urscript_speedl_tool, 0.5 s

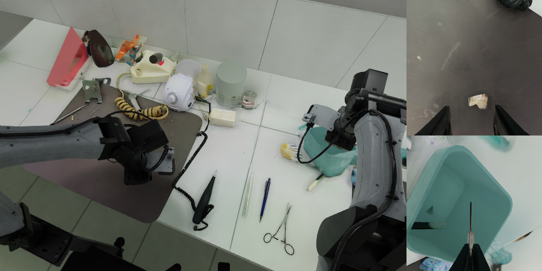R 380 598 328, 26 93 26, 48 -36 80, 4. L -171 681 243, 6 100 3, 11 2 -99, 36. Camera 720, 0 88 48, 100 0 0

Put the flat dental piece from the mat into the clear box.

speedl(in_tool([0.011, -0.020, 0.061, 0.11, -0.02, -0.02]), a=5) # right
rq_move(255) # right
speedl(in_tool([0.001, 0.001, -0.001, 0.00, 0.00, 0.00]), a=5) # left
rq_move(160) # left
